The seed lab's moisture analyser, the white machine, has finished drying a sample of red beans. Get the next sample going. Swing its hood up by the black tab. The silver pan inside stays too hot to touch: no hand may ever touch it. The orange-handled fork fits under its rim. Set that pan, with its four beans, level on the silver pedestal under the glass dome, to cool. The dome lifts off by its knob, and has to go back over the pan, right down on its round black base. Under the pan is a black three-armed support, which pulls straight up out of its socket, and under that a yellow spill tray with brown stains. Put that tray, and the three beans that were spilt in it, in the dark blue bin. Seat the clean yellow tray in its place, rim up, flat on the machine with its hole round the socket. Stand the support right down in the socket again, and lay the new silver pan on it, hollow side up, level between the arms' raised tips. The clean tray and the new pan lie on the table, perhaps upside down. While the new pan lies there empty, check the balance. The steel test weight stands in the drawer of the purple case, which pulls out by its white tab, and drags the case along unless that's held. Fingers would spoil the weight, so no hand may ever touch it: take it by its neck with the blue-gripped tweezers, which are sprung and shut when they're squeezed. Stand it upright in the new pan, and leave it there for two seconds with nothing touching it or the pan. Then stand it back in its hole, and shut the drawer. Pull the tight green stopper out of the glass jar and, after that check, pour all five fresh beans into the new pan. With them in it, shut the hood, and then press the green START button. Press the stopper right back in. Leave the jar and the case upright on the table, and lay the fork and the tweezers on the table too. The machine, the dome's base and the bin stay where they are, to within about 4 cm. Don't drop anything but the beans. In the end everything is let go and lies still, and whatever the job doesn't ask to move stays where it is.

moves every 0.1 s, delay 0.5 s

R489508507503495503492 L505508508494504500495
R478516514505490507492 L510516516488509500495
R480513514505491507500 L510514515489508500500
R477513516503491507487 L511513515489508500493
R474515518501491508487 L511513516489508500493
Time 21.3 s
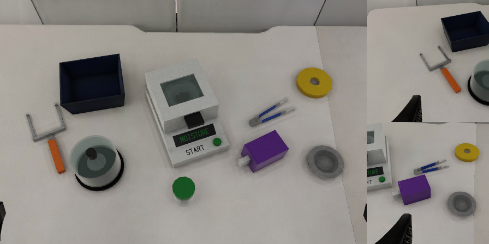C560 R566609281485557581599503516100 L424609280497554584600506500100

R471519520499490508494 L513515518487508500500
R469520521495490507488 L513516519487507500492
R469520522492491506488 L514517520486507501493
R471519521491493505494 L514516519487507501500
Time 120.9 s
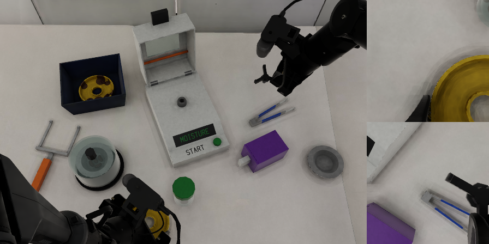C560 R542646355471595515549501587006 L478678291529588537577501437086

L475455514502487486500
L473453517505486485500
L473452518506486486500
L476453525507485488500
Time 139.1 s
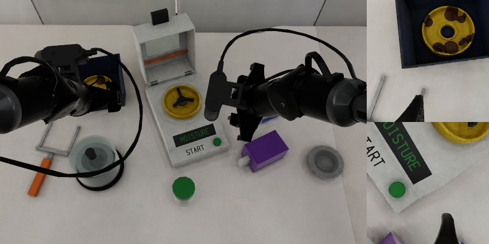C560 R524651340479588543521461590046 L447647344495586550600501509097

R522495493509502506515
R526495491508503508515
R532497487508504509507
R519496491506502507500
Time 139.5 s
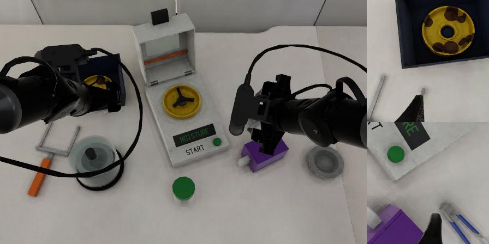C560 R533651337478584549524456586060 L447647344495586550600501509097

R518497490505503508516
R524498489505507511516
R529500486505508512508
R529501485504510513510
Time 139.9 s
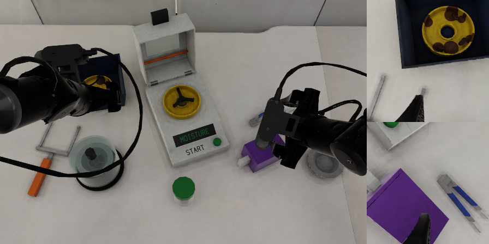C560 R545652332477579557532451581075 L447647344495586550600501509097

R530502485503512515509
R519500490503509512505
R517502490502509513500
R519506489500511515500
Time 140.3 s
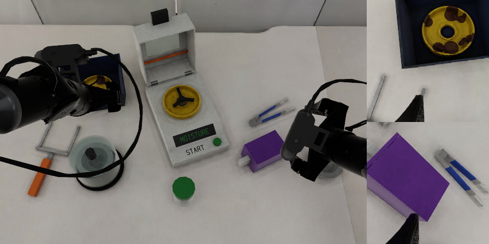C560 R555653327476575561543452576090 L447647344495586550600501509097

R520510488498513518500
R517512489497513519500
R513514491497512520500
R510513493497511519500
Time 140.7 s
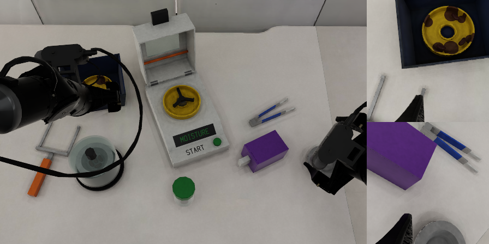C560 R565654323476571566559457568099 L447647344495586550600501509097

R505508495499507515500
R502507498499505513500
R500507499500504513500
R500506501500504512500
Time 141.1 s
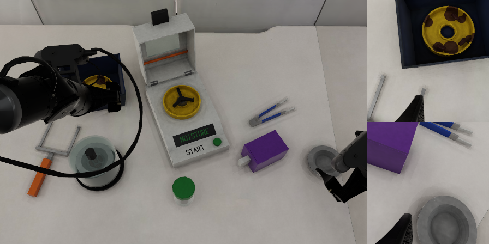C560 R572659319476570567575470559099 L447647344495586550600501509097

R500502503501502509500
R498501505502501508500
R496502507502499508500
R495503508503499509500
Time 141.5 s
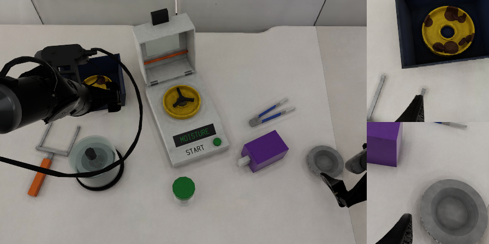C560 R576664316471569567585487550099 L447647344495586550600501509097

R495503508503499509500
R495500506503499507500
R496498505503499504500
R497496504503499503500
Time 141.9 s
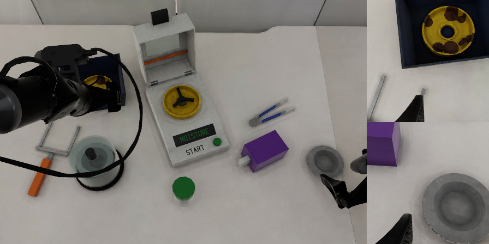C560 R576666316468568567588494548099 L447647344495586550600501509097

R497496504503499502500
R497496504503499502500
R497496503502499502500
R498496502
